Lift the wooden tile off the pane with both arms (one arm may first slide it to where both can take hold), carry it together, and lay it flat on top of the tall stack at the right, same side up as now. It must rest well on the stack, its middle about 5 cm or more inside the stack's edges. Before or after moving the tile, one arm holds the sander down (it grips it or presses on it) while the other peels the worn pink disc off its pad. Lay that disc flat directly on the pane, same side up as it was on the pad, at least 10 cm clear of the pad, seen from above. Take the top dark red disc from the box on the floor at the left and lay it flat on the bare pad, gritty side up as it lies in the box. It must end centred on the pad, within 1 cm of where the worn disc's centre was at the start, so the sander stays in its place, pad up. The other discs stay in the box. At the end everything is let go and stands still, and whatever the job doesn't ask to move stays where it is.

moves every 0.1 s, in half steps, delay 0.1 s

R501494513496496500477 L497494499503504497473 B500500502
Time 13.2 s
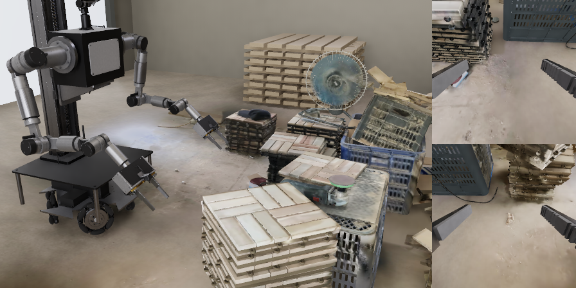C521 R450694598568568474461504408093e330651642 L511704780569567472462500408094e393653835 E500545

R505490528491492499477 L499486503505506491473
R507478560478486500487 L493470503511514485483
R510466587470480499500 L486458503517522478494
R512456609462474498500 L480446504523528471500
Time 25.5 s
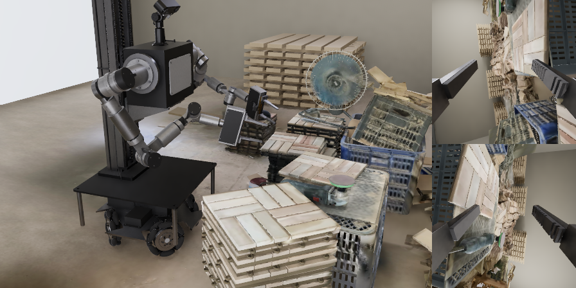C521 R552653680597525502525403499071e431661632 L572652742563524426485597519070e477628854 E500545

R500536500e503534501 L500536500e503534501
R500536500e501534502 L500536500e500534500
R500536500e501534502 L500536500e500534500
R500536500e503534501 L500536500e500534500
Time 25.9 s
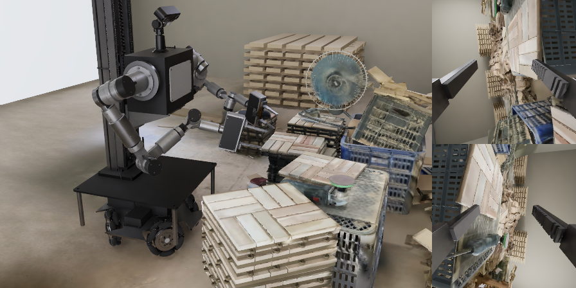C521 R552660680597525502525403499071e431668632 L572659742563524426485597519070e477635854 E500545

R500536500e503534501 L500536500e503534501
R500536500e501534502 L500534500e503534501
R500536500e501534502 L500536500e500534500
R500536500e503534501 L501536502e500536500
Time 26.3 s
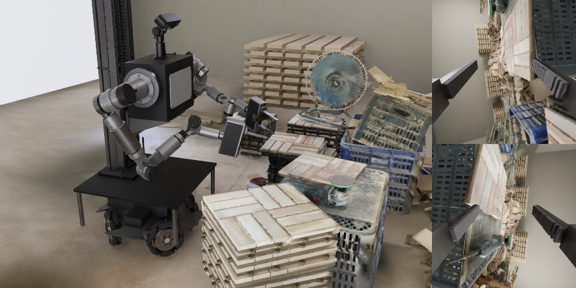C521 R552667680597525502525403499071e431675632 L572666742563524426485597519070e477642854 E500545

R500536500e503536501 L500536500e503534501
R500524500e501522502 L500524500e502522499
R500512500e501510502 L500512500e500510500
R500506500e501504502 L500506500e500506500
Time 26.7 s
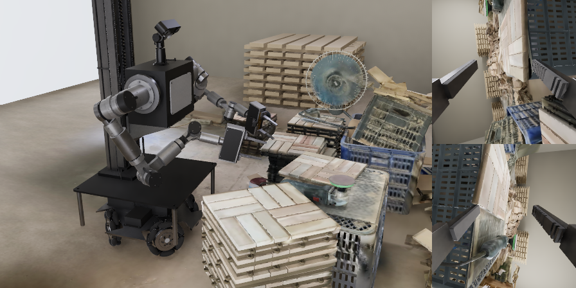C521 R552673680597525502525403499071e431680632 L572672742563524426485597519070e477647854 E500545

R500506500e503506501 L500506500e503506501
R500506500e503508503 L500506500e503508501
R500506500e503510503 L500506500e503508501
R500506500e503512503 L500506500e503508503
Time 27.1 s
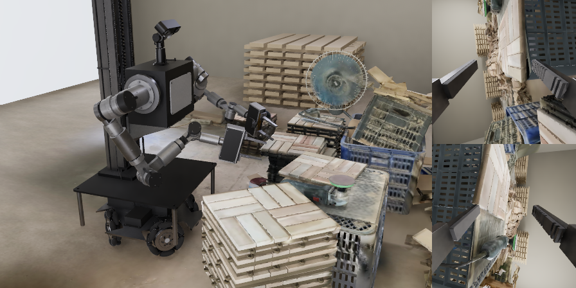C521 R552673681597524502524403499071e431681632 L571673742562525426485597519070e476648854 E500545

R502506499e504514505 L500506500e503510503
R500508500e501510504 L500508500e501510502
R500506500e501506502 L502506499e500508500
R500504500e503508503 L500506500e503508501
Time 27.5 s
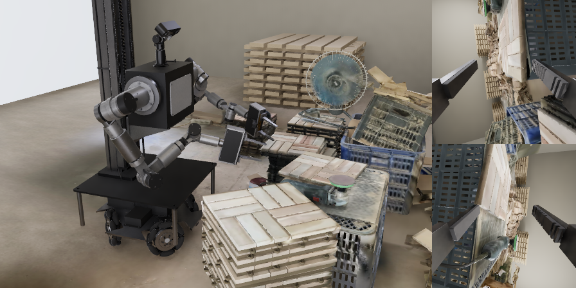C521 R552675681597524502524403500071e431682632 L572674742562524426485597519070e477649854 E500545

R500506500e503510503 L500506500e501508502
R500506500e503512503 L500506500e503508503
R500506500e503510501 L500508500e501508502
R500506500e503508501 L500506500e500506500
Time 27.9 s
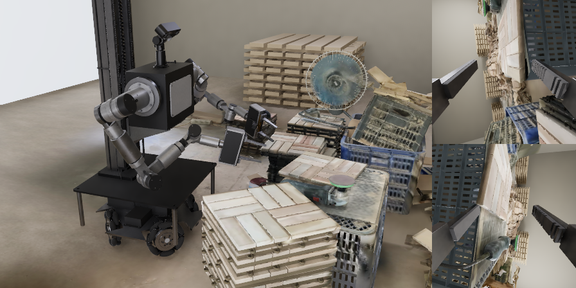C521 R552676681597525502525403500071e431683632 L572675742563524426485597519070e477650854 E500545

R500506500e503508503 L500506500e501508502
R500506500e501510504 L500506500e501508502
R500506500e503512503 L500506500e503508503
R500508500e503510501 L500508500e501508502
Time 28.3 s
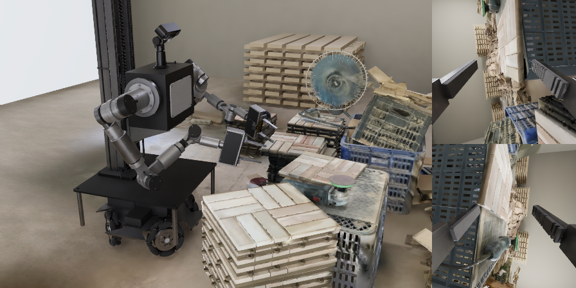C521 R552677681597525502525403500071e431684632 L572676742562524426485597519070e477651854 E500545

R500506500e501508502 L500506500e501506502
Re501506504 Le501506502
Re503506503 Le501504504
Re503506503 Le501504504
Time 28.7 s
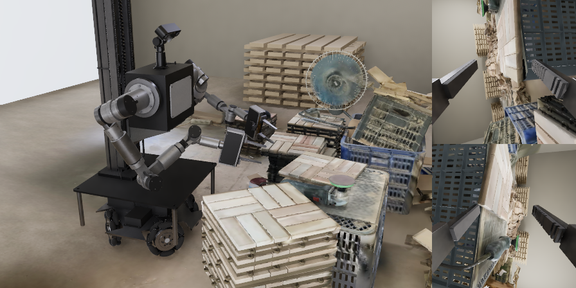C521 R552677681597524502524403499071e431684632 L572677742562524426485597519070e477651854 E500545

Re503506503 Le501504504
Re503506503 Le501504504
hold
hold
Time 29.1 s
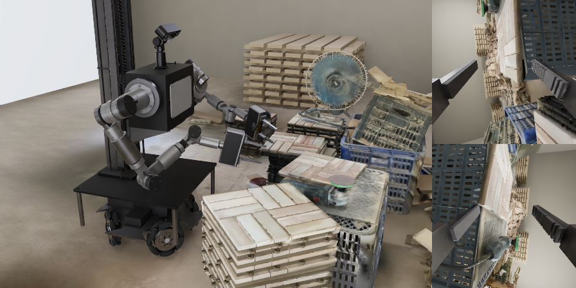C521 R552677681597524502524403499071e431684632 L572677742562524426485597519070e477651854 E500545

hold
hold
R504508499499498498490
R508516499501494496490
R518534498501488489495
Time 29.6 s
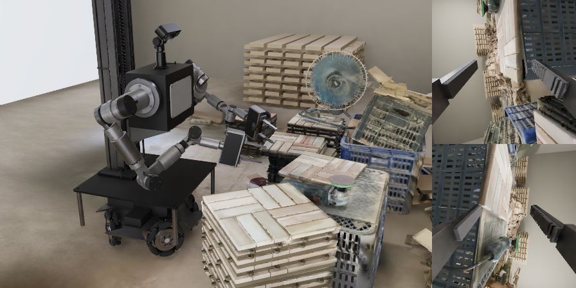C521 R553679681597523504523403499062e431685628 L572677742562524426485597519070e477651854 E500545

R527546499500482483500
R533560497502478480500
R539568497503476478500
R540556495500480481500
